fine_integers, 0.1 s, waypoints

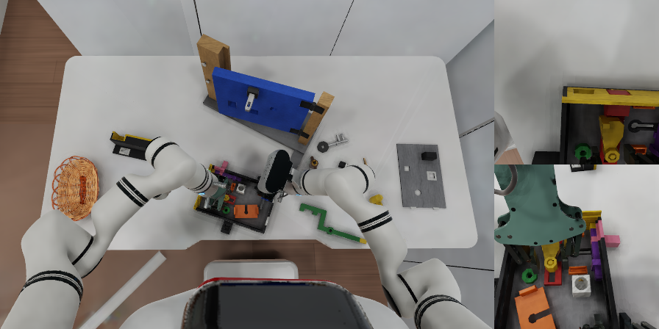R 315 -31 24, 17 47 -87, 94 -34 -1, 23. L 277 68 33, -6 -25 -97, 97 -24 0, 32. Camera 147 19 872, 25 -1 -97, -2 -100 1
31467,-3141,2443,-22750,-15882,-6036,2291,27660,6810,3259,23323,18290,-3128,3153

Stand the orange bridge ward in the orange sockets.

31486,-3151,2445,-22749,-15933,-6032,2550,27638,6764,3361,23324,18292,-3134,3444
